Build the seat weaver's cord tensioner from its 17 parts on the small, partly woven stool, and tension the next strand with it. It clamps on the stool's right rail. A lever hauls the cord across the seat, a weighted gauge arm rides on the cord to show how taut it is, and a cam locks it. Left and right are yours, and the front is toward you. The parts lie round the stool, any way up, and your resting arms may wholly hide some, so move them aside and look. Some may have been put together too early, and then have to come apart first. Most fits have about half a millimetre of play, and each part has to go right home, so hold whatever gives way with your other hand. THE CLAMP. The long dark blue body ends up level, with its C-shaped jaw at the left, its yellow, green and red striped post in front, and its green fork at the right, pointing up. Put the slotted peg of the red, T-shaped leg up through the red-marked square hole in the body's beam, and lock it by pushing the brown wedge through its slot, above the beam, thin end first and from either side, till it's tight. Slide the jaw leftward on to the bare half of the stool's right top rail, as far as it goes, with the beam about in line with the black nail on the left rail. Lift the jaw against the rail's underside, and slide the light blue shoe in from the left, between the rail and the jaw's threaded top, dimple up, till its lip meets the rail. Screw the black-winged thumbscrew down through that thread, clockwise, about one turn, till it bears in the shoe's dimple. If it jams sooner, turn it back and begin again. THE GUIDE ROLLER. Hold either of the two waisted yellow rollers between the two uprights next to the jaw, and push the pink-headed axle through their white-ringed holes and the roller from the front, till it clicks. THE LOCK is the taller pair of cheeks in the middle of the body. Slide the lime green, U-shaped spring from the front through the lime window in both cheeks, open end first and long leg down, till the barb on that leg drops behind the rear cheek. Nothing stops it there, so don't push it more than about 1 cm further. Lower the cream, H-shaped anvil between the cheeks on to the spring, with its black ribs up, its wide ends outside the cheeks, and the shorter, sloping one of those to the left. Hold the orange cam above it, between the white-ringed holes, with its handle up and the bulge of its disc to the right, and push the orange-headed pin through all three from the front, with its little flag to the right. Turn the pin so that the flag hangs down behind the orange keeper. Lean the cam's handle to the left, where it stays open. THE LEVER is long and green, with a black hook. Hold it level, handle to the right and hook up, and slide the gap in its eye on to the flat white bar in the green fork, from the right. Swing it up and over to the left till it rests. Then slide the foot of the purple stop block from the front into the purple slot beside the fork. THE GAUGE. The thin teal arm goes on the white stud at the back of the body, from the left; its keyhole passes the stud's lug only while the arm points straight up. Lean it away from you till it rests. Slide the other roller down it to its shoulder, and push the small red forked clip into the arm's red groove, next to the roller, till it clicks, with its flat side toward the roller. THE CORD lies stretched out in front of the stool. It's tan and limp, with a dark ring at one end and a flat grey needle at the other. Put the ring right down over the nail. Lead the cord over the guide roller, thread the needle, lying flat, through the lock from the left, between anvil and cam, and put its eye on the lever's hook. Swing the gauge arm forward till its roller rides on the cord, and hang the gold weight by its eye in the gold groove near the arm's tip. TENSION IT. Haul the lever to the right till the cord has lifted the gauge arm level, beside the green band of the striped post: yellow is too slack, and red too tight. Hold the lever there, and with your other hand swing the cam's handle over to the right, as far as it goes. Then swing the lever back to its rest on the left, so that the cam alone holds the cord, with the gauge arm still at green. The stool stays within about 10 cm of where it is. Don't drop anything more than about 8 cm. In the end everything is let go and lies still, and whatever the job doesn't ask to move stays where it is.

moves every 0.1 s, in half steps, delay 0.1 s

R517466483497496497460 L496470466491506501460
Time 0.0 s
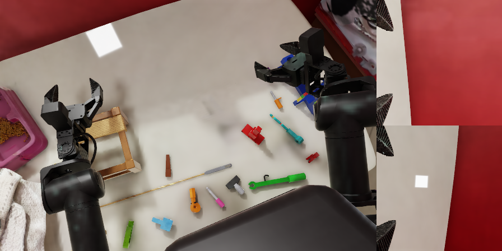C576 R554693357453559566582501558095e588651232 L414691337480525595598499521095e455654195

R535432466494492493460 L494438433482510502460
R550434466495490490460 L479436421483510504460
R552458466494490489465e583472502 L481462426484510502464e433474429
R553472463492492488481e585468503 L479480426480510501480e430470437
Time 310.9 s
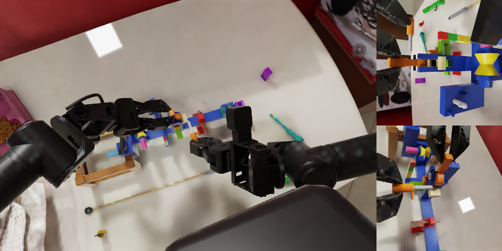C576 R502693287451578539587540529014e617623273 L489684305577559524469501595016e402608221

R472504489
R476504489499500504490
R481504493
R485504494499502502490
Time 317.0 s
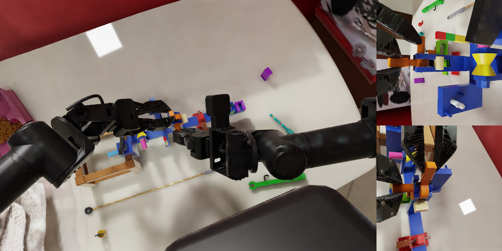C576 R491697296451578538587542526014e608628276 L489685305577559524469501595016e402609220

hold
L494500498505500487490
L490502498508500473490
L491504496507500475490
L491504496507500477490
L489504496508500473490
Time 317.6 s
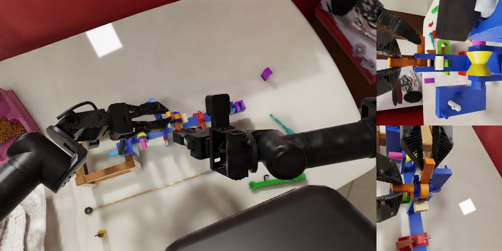C576 R491697296451578538587542526014e608628276 L487685305586544527470500595016e404614218

L491504496507498477490
L496504499502498488490
hold
hold
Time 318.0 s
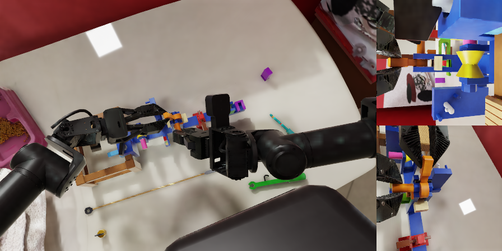C576 R491697296451578538587542526014e608628276 L486686304590534529469501595016e406619217

hold
hold
L500500500500500500515
L500500500500500500515
L500500500500500500513
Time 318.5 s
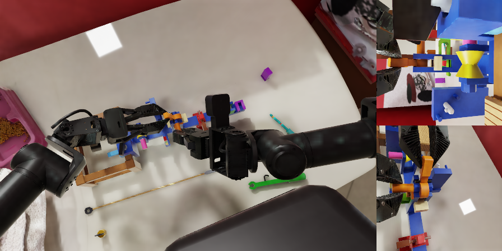C576 R491697296451578538587542526014e608628276 L486686304590533529469501595020e406619217

L500500500500500500506
hold
hold
hold
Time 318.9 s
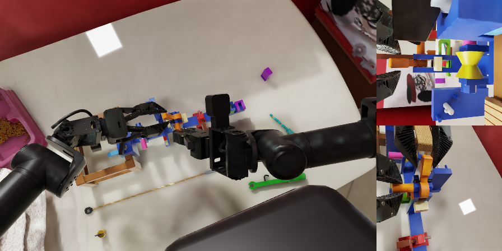C576 R491697296451578538587542526014e608628276 L486686304590533529469501595029e406619217

hold
L482494495
L471490493
L470492495
L466476493
L457462490
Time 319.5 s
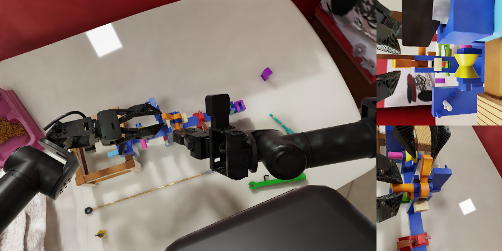C576 R491697296451578538587542526014e608628276 L481683302590533528470502595029e404617215

L465474495
L487490501
hold
hold
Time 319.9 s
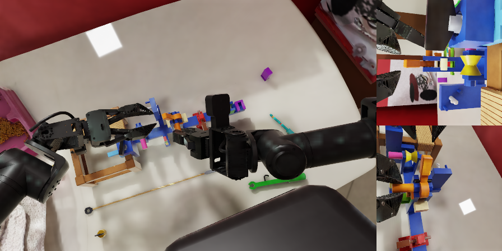C576 R491697296451578538587542526014e609627276 L477680301590533529469501595029e402614213

L497498501
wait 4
R500500500494500515490
R498500499491500529490
R501500498489500534490
R501500498489500534490
R501500498489500534490
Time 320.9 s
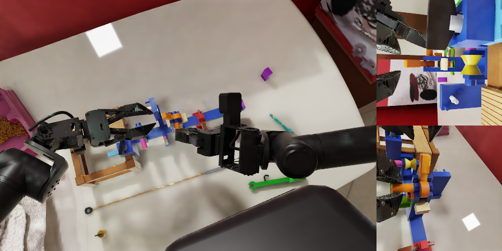C576 R491697296436569534577560523014e615625273 L477680301590533529469501595029e402614213

R501500498488500536490
R501500498488500536490
R501500498489500534490
R501500498487500534490
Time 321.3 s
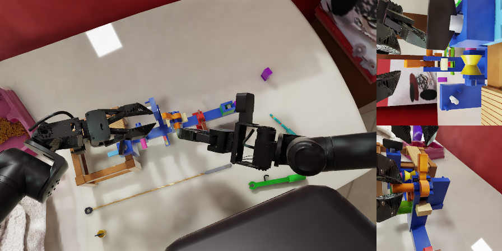C576 R491696296418551528556581517014e620624269 L477680301590533529469501595029e402614213

R501500498487500534490
R501500498489500534490
R501500498488500536490
R499500497488500536490
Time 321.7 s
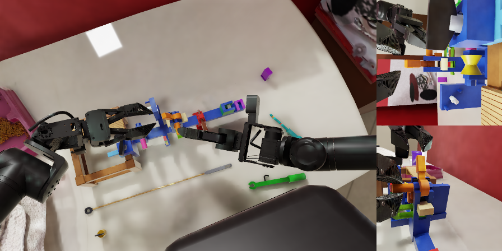C576 R491696296409533524537592511014e620625267 L477680301590533529469501595029e402614213

R498500499488500536490
R498500499488500536490
R498500499489502534490
R498500499489502534490
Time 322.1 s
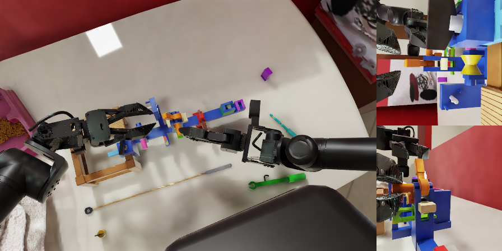C576 R491696296403511522512599504015e616630266 L477680301590533529469501595029e402614213

R496500499488500536490
R496500500491500522490
R496500500495500507490
hold
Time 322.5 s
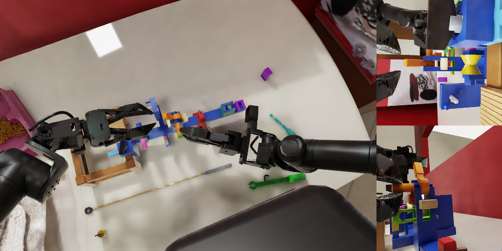C576 R491696296403494522494600498014e609635264 L477680301590533529469501595029e402614213

hold
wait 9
R496500499499502502515
R496500499499502502515
R497498497499500502513
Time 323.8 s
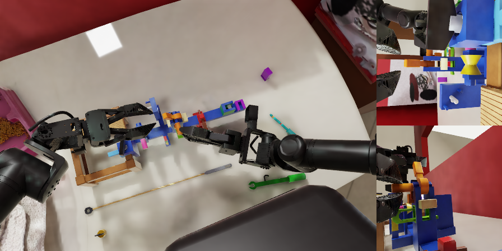C576 R492697297403495523494600498023e609635264 L477680301590533529469501595029e402614213

R494492493499498504506
R495492496
R497494497
R498496499
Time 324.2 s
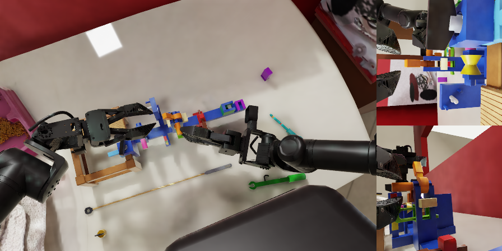C576 R491696296403494522493600497028e609636264 L477680301590533529469501595029e402614213

hold
R511502498
R523504496
R522506498500500496500
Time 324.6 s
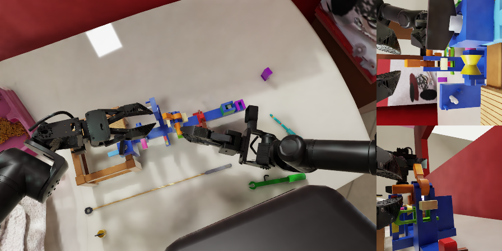C576 R492695296403493522492600498028e610635264 L477680301590533529469501595029e402614213

R521504495
R517496494
R519496495
R517494496
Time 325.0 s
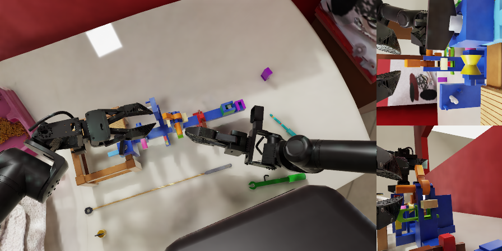C576 R495695295403495522494600497028e612633264 L477680301590533529469501595029e402614213

R516496498
R516496498
R512496496
R507498498
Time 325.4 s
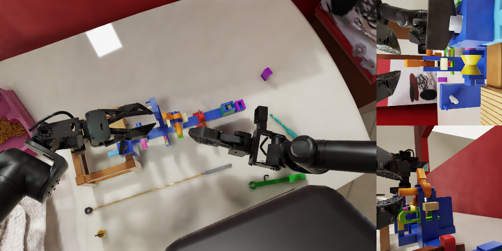C576 R498694295403495522494600497028e615632264 L477680301590533529469501595029e402614213

R504502500
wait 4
R523482492509490493500
R544464485518482486500
R556472489524480482500
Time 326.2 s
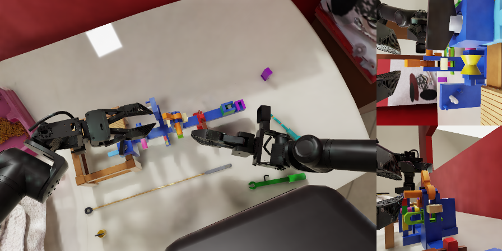C576 R502691292401498515499600503028e619627265 L477680301590533529469501595029e402614213

R552488488527478480500
R547500484525476480500
R547504488525478480500
R548508486527478480500
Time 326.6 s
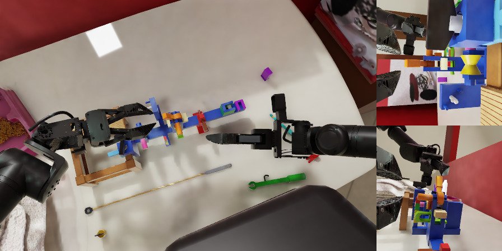C576 R512691288401511500511597522028e627617267 L477680301590533529469501595029e402614213

R546508486527478480500
R546510486524478482500
R546510486524478482500
R546514486525478480500
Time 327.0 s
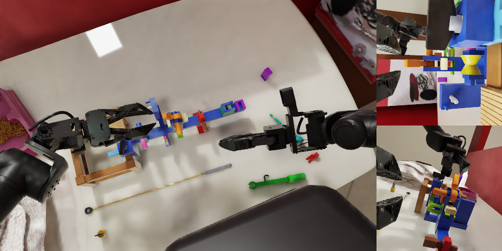C576 R522693284404526487519589542028e631609268 L477680301590533529469501595029e402614213

R546512486525478480500
R546512486524478482500
R549514485524478482500
R547514484524478482500
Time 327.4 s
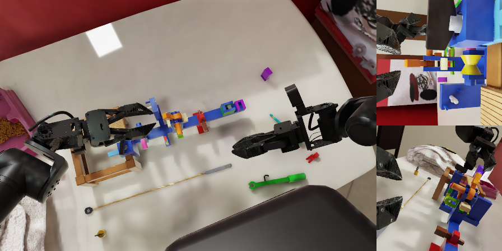C576 R532697280412543478522577560028e635601268 L477680301590533529469501595029e402614213

R547514484524478482500
R547514484524478482500
R547516484525478480500
R545516483527478480500
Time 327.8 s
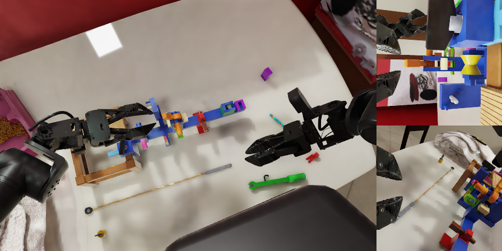C576 R542701276424559473521561576028e638595267 L477680301590533529469501595029e402614213

R545514483526478482500
R546516481524478482500
R546516481522478481500
R544516481522478483500
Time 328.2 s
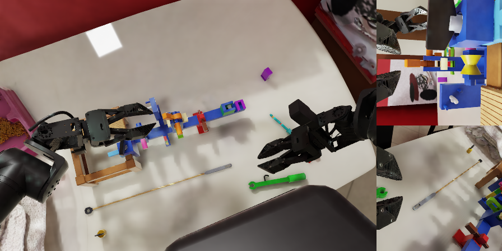C576 R551705273436572474516546588028e640590265 L477680301590533529469501595029e402614213

R545516483524478482500
R544518481524478482500
R543518478524478482500
R544522476522478481500
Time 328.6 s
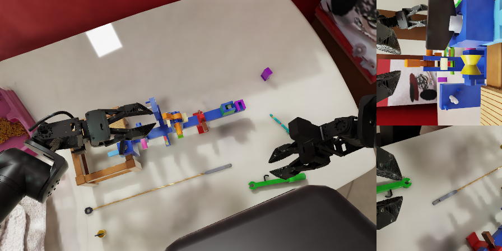C576 R560709270451585479506527596028e641586263 L477680301590533529469501595029e402614213

R542522473522478483500
R540526475522478483500
R538528474520480482500
R519518479511486489500
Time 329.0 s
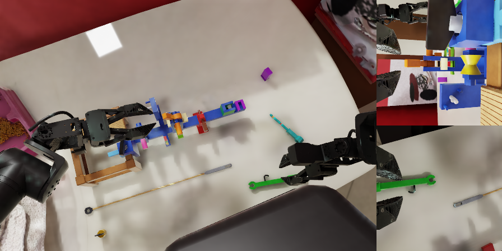C576 R570714267466593488493510599028e642585262 L477680301590533529469501595029e402614213

R505518482506492496500
R504524491506494496500
R505526487504494495500
R502520490503494497500
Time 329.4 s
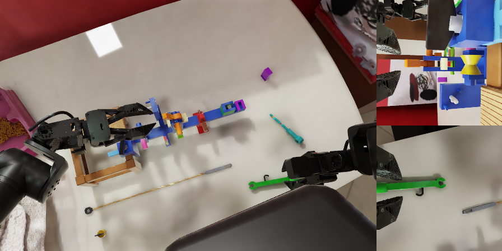C576 R572719265472596492487504599028e641588262 L477680301590533529469501595029e402614213

R501516492503496497500
R502516494503498497500
R502516494503496497500
R503516493503496497500
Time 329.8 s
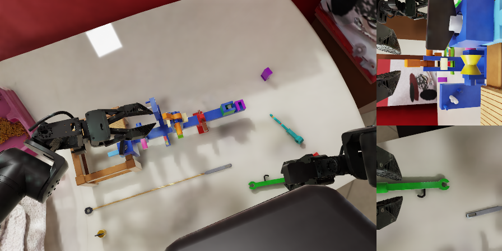C576 R573722264475597494484502599028e641591263 L477680301590533529469501595029e402614213

R500512494
R500506496
hold
hold
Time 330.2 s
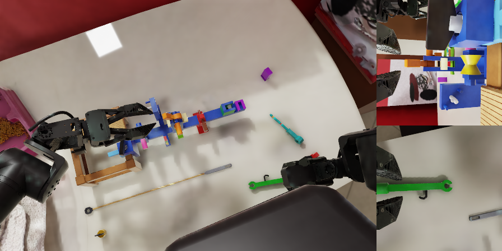C576 R574724264476597495483501599028e640594263 L477680301590533529469501595029e402614213

hold
R495522496500498500500
R491544495498496499500
R488544491
R488536493
R491530495
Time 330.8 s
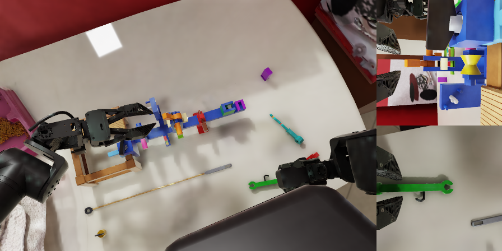C576 R572731263476597494481502598028e638599264 L477680301590533529469501595029e402614213

R493528495
R494516498
R496506499
R500500500498500499472
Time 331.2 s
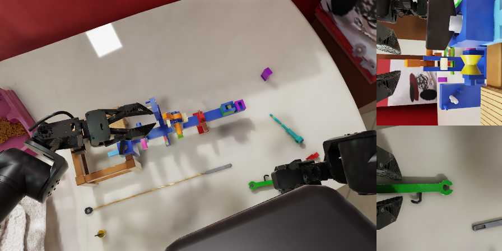C576 R571735262476597494481502598028e636603265 L477680301590533529469501595029e402614213

R502500501498500499472
R501500503500500500480
R500500504500500500487
R499500504500500500487
